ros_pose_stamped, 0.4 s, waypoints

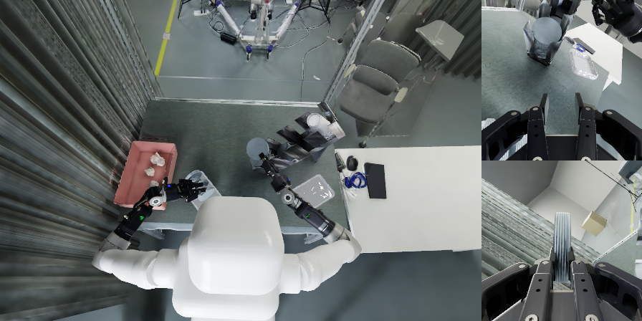R 448 -130 334, 84 53 13, 37 -38 -85, 15. L 344 137 222, 30 -89 -34, -80 -43 42, 37. Camera -15 -25 1223, 44 -1 -90, 1 -100 2
right_pose: {position: {x: 0.4485, y: -0.1302, z: 0.3341}, orientation: {x: -0.641, y: 0.151, z: -0.530, w: 0.535}}
right_gripper: {position: 0.0153}
left_pose: {position: {x: 0.3438, y: 0.1369, z: 0.2221}, orientation: {x: 0.757, y: -0.309, z: 0.378, w: 0.435}}
left_gripper: {position: 0.0373}

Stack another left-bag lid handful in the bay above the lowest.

right_pose: {position: {x: 0.4907, y: -0.1780, z: 0.3079}, orientation: {x: -0.668, y: 0.202, z: -0.575, w: 0.428}}
right_gripper: {position: 0.0000}
left_pose: {position: {x: 0.3396, y: 0.2016, z: 0.1368}, orientation: {x: 0.781, y: -0.363, z: 0.440, w: 0.253}}
left_gripper: {position: 0.0377}
